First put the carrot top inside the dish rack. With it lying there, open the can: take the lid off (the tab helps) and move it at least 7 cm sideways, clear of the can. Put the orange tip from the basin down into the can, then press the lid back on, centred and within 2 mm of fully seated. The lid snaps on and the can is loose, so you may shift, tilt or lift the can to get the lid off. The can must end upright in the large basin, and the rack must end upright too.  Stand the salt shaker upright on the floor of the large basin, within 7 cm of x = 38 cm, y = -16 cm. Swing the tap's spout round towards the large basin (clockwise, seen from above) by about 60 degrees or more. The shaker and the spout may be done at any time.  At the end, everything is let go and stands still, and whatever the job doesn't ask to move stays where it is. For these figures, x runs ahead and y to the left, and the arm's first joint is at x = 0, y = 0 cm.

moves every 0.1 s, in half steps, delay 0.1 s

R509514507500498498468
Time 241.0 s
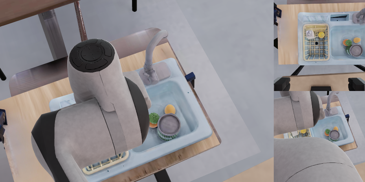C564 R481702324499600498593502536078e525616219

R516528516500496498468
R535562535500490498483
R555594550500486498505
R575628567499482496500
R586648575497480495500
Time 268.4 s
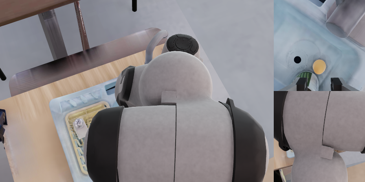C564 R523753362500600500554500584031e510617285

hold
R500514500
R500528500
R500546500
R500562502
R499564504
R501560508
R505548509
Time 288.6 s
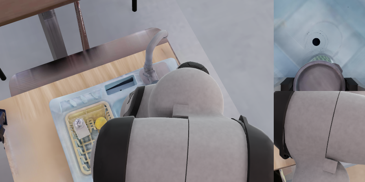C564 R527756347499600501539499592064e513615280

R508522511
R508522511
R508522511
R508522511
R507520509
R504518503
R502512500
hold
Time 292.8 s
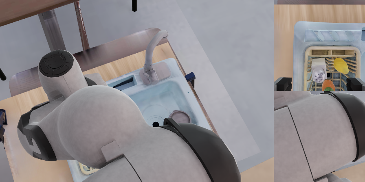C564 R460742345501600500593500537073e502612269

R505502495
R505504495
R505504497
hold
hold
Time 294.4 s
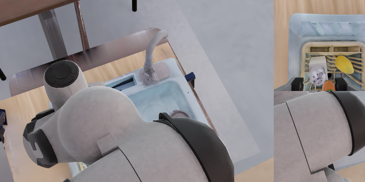C564 R461747342499600501593500536042e500613272

R492522515
R492518515
R494514513
R494510511
R497504506
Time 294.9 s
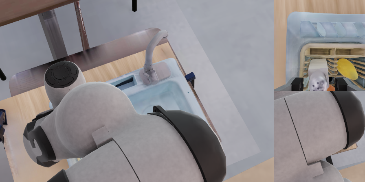C564 R461750344500600500593500538042e498614275

hold
R500496498
R503494496
R503494496
R503494496
R503494496
R503494496
R503494496
R503494496
R503494496500500500495
R503494496500500500495
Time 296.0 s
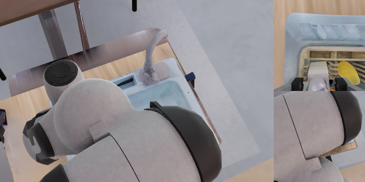C564 R460751345500600500593500538040e497615276

R503496496500500500494
R503496496500500500494
R503498494500500500494
R503500494500500500494
R503500496500500500494
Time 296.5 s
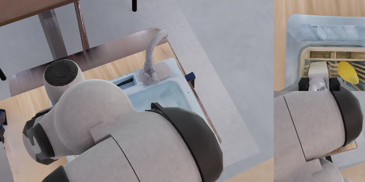C564 R460750345499600501593500538025e498615276

R500500498500500500494
R500500500500500500494
R500500500500500500495
R500500500500500500507
R502480502
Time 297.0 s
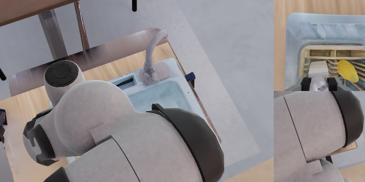C564 R460750344499600500593500538021e498614275

R504460503
R508414503
R514376504
R516354504
R515348506
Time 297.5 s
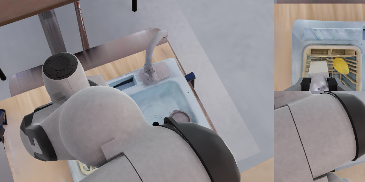C564 R461740344499600500593501538021e502612268

R529380508
R543416512
R584466520
R619502527
R653524530
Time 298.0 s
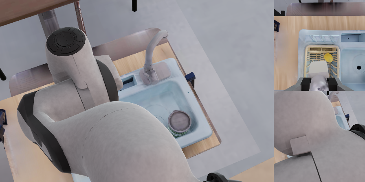C564 R468721346497600501593502538021e512609253

R673532531499500494500
R660532529501500494500
R640530526503500494500
R592550519503498494500
R554572516503498494500
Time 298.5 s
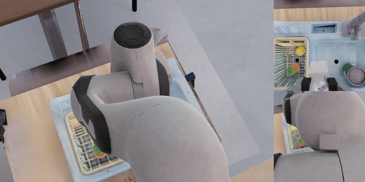C564 R497725350497600499593503536021e515609254

R524608514501496492500
R510638516499496492500
R506642517499498492500
R503632519497498493500
R499606520
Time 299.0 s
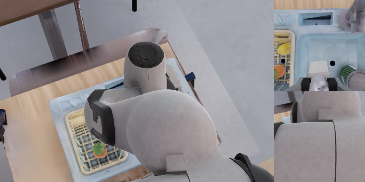C564 R502741349498600501593502537021e513611264

R495584520
R493560523
R490544525
R492536525
R493532523
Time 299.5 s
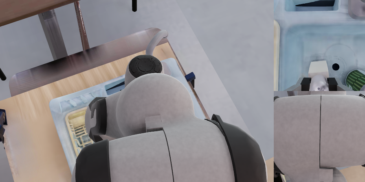C564 R502753349499600500593501538021e508614276

R495528523
R495524523
R495522523
R495520523
R495520522
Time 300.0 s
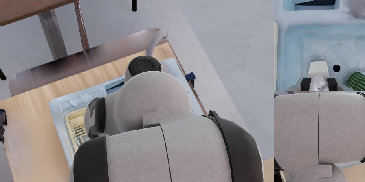C564 R502754349499600500593501538021e507614278

R495520520
R496520512
R497514506
R500508500
R503502496
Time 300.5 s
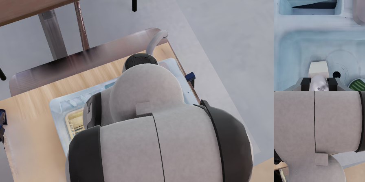C564 R501756352500600501592500538021e506616281

R503502494
R503502494
R503502494
R503502494
R503502494
R503502494
R503502494
R503502494
R503482494500502500540
R503460494500502500540
R506412501500502500532
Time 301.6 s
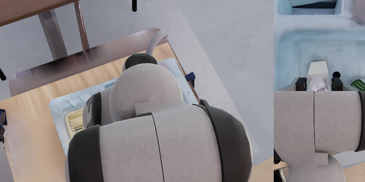C564 R502756352500600500592500538044e506616280

R505364509500500500511
R519320535
R537294556
R556296575
R573308585
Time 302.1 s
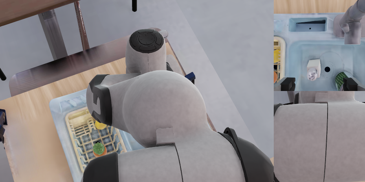C564 R504738358499600499593501538064e511612270

R574340607
R569368627
R547408654501496496500
R528442676499496496500
R513484682496496497500
